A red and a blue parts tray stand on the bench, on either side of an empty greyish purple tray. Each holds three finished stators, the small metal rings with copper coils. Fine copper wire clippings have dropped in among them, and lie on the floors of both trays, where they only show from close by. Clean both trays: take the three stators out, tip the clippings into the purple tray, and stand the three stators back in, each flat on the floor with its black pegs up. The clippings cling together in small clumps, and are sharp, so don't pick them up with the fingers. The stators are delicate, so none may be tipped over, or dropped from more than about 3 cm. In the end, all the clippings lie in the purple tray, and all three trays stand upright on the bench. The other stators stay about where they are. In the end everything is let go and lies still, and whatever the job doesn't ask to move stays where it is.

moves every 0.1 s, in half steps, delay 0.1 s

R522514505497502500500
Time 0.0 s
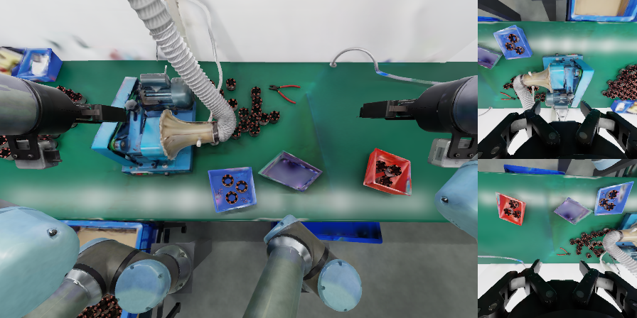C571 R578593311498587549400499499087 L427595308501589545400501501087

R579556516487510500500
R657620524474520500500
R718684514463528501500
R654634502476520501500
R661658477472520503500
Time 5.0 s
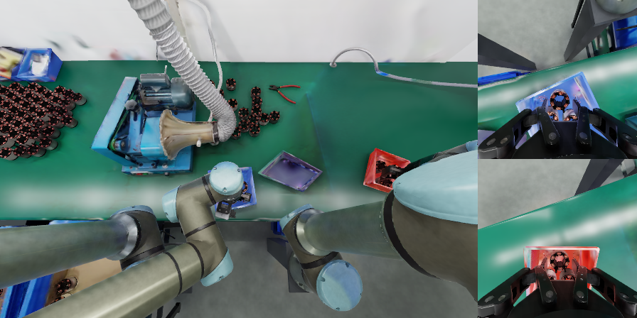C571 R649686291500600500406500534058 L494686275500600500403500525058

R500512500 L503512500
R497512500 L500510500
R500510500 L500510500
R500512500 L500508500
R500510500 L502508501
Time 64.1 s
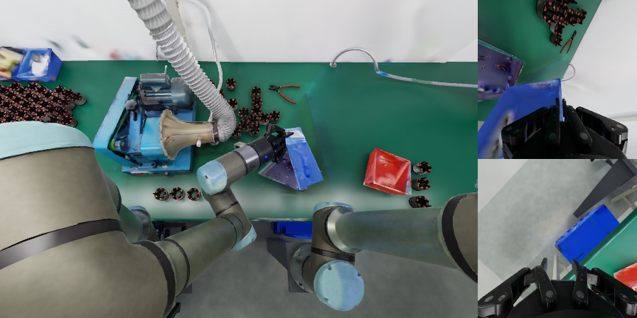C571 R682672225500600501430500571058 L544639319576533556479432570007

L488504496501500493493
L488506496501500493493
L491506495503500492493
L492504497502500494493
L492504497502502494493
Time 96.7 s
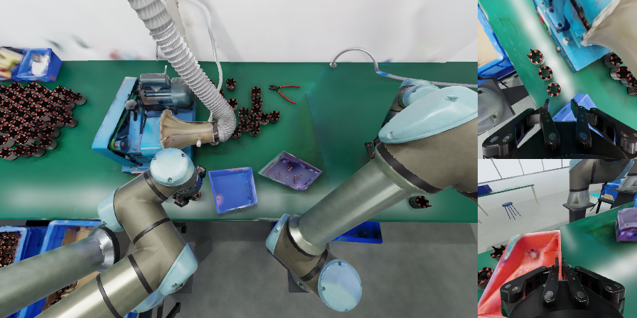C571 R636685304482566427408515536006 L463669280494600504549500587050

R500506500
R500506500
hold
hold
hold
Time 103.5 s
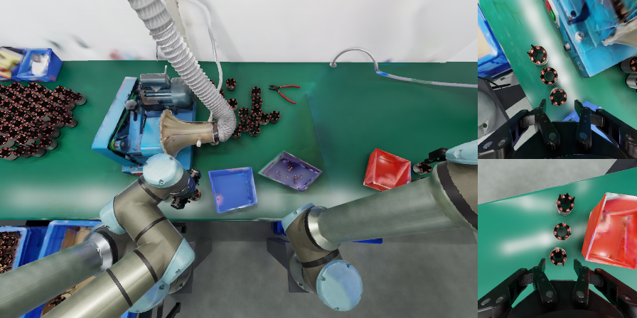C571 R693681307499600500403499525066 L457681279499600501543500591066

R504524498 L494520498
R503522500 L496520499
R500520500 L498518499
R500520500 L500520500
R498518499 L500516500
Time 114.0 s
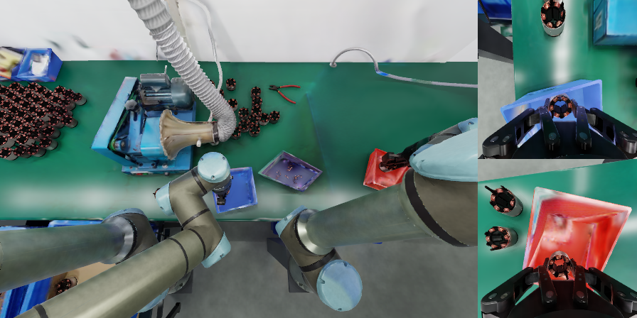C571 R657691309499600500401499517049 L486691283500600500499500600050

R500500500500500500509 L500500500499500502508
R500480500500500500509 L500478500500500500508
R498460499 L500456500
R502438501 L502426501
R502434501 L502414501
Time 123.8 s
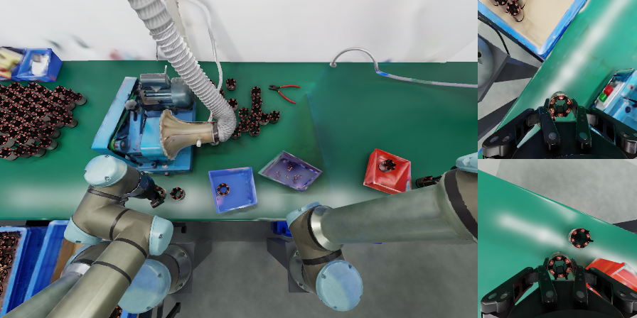C571 R686682289500600500406500465050 L424679279500600500442500581050

R456430511500466500490 L548426510500484500490
R456462511500468500490 L554464509500482500490
R477482507500486500490 L541484509501486498490
R493498502500496500490 L532498508500490500490
R493496502 L532500508500490500490
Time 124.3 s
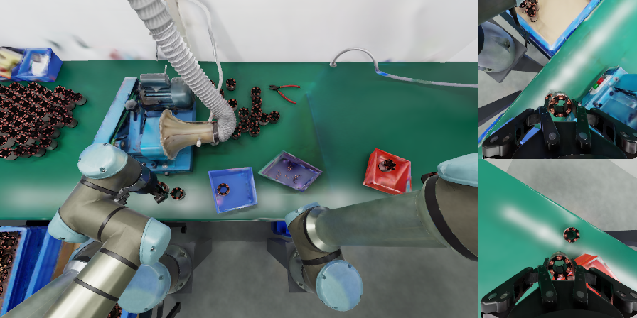C571 R680674290500600500413500451050 L433670280500600500433500574050

R493498502500494500490 L532498505500490500490
R492498504 L532500505500490500490
R492498504500494500490 L533498506500490500490
R492498504 L532498508500490500490
R493496502500494500490 L532498508501490498490
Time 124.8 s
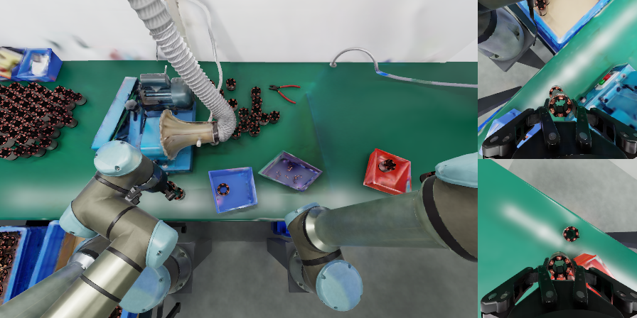C571 R679674290499600500415499448050 L440670281500600499428500569050

R493498502 L532498508501490498490
R493496502500494500490 L533498506501490498490
R492498504 L531500506500490500490
R492496504501494498490 L532500508500490500490
R490498503501494498490 L532498508500490500490
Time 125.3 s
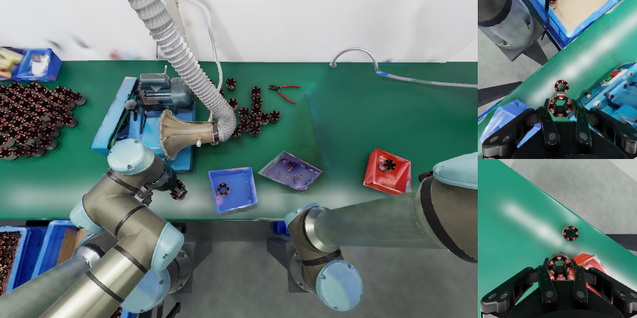C571 R678673291499600500416499445050 L446670282500600500423500564050

R493496502501494498490 L535498507500488500490
R493498502500496500490 L532498508500490500490
R495498503500496500490 L532498508500490500490
R492498504500494500490 L532498508501490498490
R492496504 L535498507501488498490
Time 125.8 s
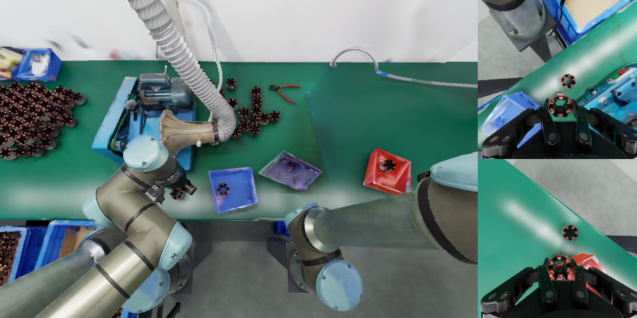C571 R677673291500600500419500442050 L454670284500600499417500556050

R492496504500494500490 L532498508500490500490
R493498502 L532498505500490500490
R493498502500494500490 L533498506500490500490
R493498502 L533498506501488498490
R493496502500494500490 L532498508500490500490
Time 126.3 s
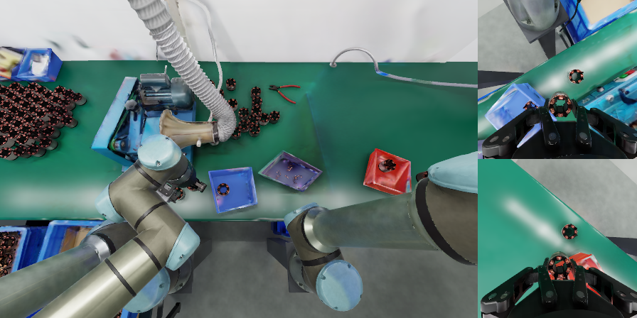C571 R675673291499600500420500439050 L461670285500600499413500550050

R493498502 L532498508500490500490
R492498504500494500490 L533500506500490500490
R492498504 L533500506501490498490
R493496502501494498490 L532498508501490498490
R493496502 L532498508500490500490
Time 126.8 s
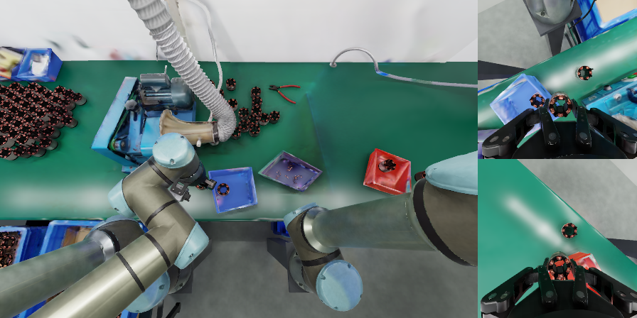C571 R674673292499600500423499437050 L468670286500600500410500543050

R493498502500494500490 L532498508500488500490
R493498502 L533498506500490500490
R493498502500494500490 L532498508500490500490
R495496503 L533498506500494500490
R492496504501494498490 L533498506
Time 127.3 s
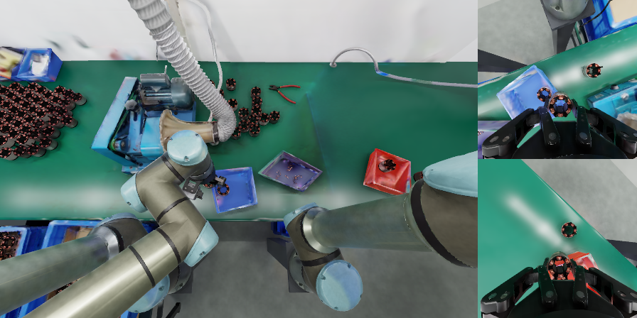C571 R673673292499600500425499434050 L475670287500600499406500535050

R492496504500494500490 L535498507501498498490
R492498504500494500490 L532498508
R495498503 L532500508
R495498503500496500490 L531498506
R493498502 L528498507
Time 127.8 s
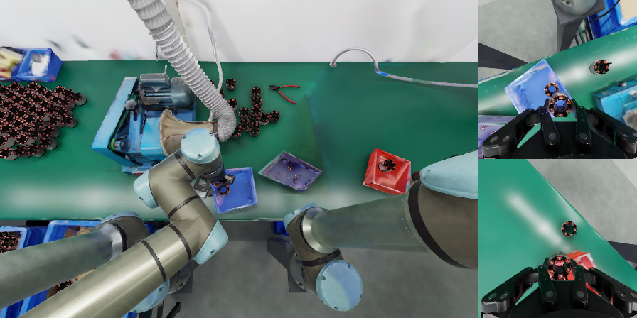C571 R671672292499600500427499431050 L483670289500600499406500534050

R493498502500494500490 L525498504
R493498502 L522498505
R496498502 L518498504
R472482506 L535482507
R447466512501496498490 L555468511
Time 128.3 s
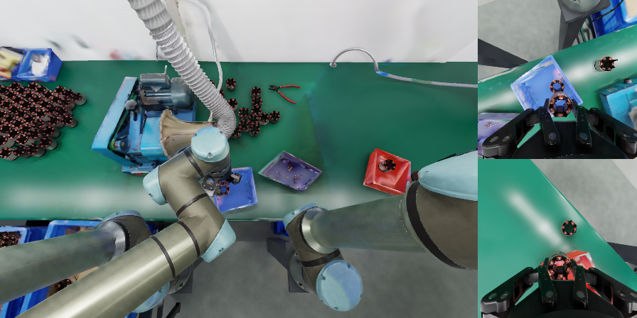C571 R670672292499600500429499430050 L487670289500600500406500534050

R453468511 L547470509
R479486507 L520488503
hold
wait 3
R493506502 L506510502
R488514503 L510520503
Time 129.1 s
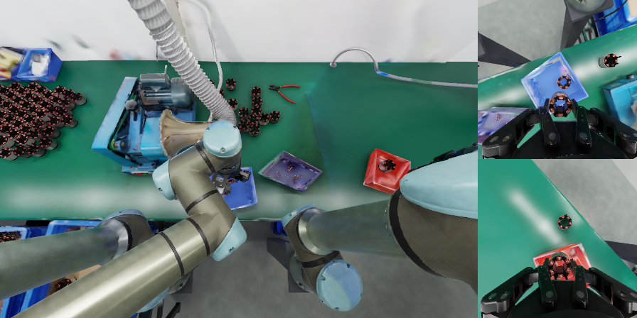C571 R664668294500600500430500428050 L493666291501600500406501534050

R482520504 L516530502
R483518505 L514526501
R485520503 L514528501
R485522503 L512528501
R485524503 L512532501
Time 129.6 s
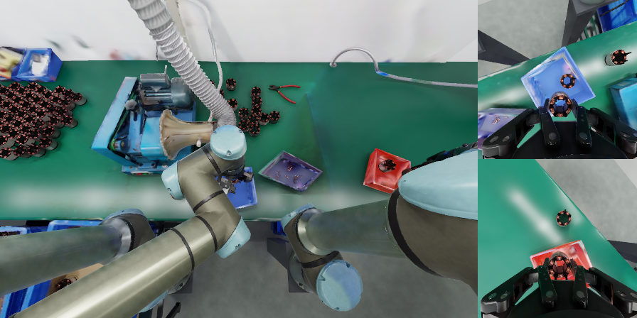C571 R661672294500600500430500428050 L497673291501600500406501534050

R485522503 L510528503
R489522501 L509530502
R492524501 L507530501
R493526499 L507532501
R493526499 L507530501
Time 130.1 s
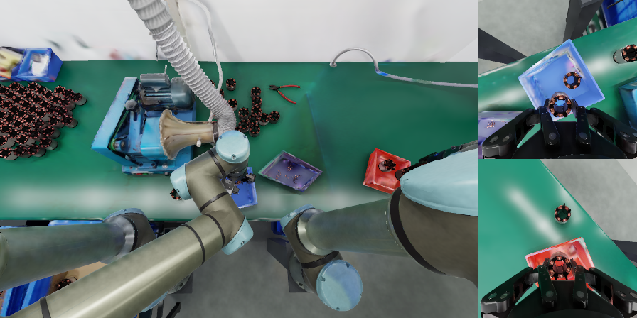C571 R659677295500600500430500428050 L499679292501600500406501534050

R494526501 L504526501
R497526500 L501522498
R497524500 L500518500
R498522499 L500516500
R498520499 L500514500
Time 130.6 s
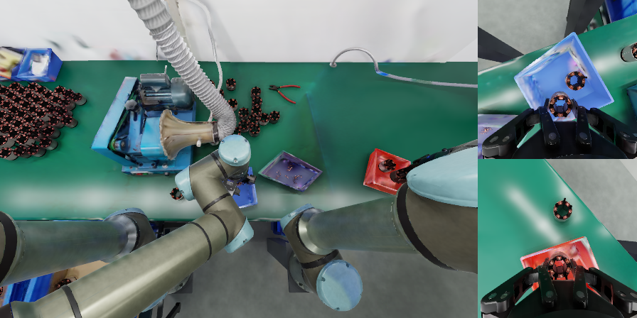C571 R658683295500600500430500428050 L499684292501600500406501534050

R498520499 L500514500
R498516499 L500514500
R498516499 L500512500
R498514499 L500510500
R498514499 L500508500
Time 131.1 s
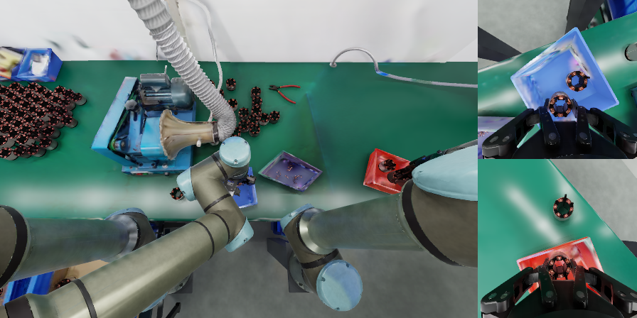C571 R658686295500600500430500428050 L499687292501600500406501534050

R498512499 L500508500
R498510499 L500508500
R498510499 L500508500
R498508499 L500506500
R498508499 L500506500
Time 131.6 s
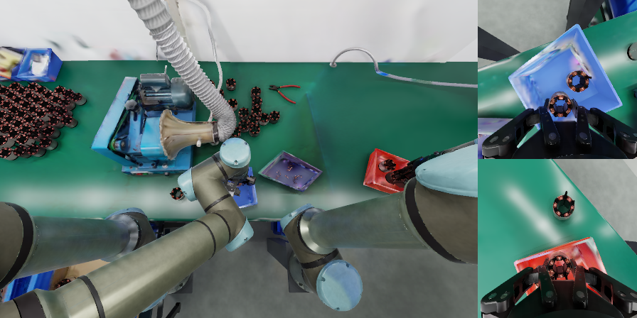C571 R658688295500600500430500428050 L499689292501600500406501534050

R498508499 L500506500
R498508499 L500506500
R498508499 L500504500
R498506499 L500504500
R498506499 L500506500
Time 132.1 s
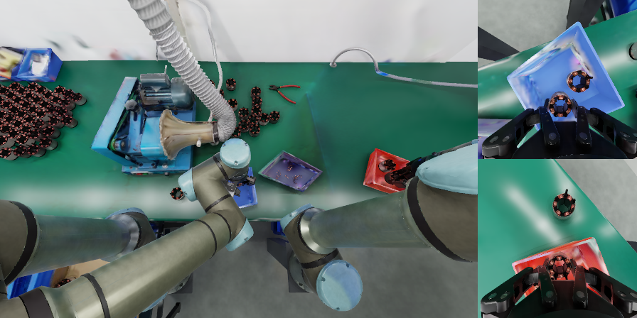C571 R658690295500600500430500428050 L500689292501600500406501534050

R498506499 L498506499
R498508499 L500506500
R498508499 L500504500
R498508499 L500504500
R498506499 L500504500
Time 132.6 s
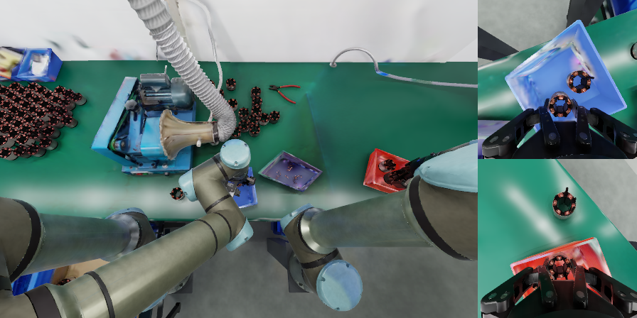C571 R658691295500600500430500428050 L499690292501600500406501534050

R498504499
hold
hold
hold
R498502499499500502514 L500500500500498500514
